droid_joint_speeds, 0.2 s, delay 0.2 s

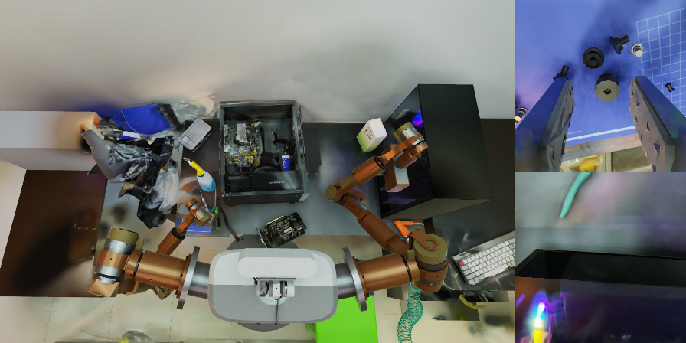R joints 146 -108 -41 -115 118 -139 28, 343 -453 251, -3 1 -100, 100 1 -3, 84. L joints 88 103 -57 -118 0 125 -29, 191 301 29, -9 7 -99, -30 -95 -4, 23. Camera -2 42 1373, 31 0 -95, 1 -100 0

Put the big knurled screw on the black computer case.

[0.00, 0.00, 0.00, 0.00, 0.00, 0.00, 0.00, 0.00, -0.03, -0.20, 0.16, 0.02, -0.24, -0.11, -0.28, 0.73]
